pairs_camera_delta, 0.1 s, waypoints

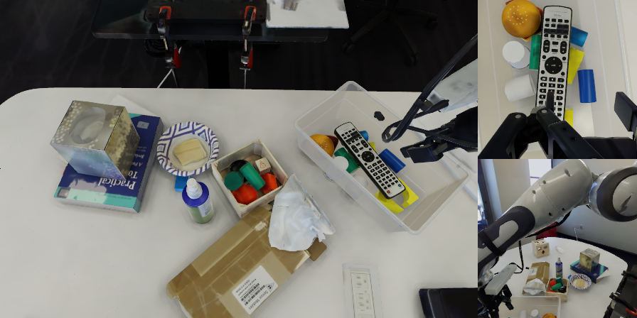R 354 -30 606, -20 12 97, 84 -49 24, 65. Camera 687, 0 -45 -89

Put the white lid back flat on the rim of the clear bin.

position x=+23 y=-26 z=-7 rotation rx=-2.6 ry=+1.8 rz=+1.4 grip=-1
